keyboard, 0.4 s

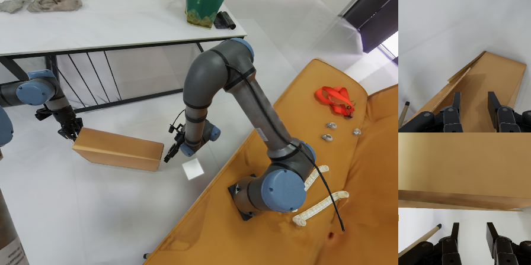R 8 863 252, -52 46 -72, 1 85 53, 33. L -424 826 315, 25 82 -52, 6 52 85, 33. Camera 1002, 19 88 44, 98 -22 0

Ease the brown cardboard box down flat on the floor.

R> a16 f2 w2 L> d16 f5 s9
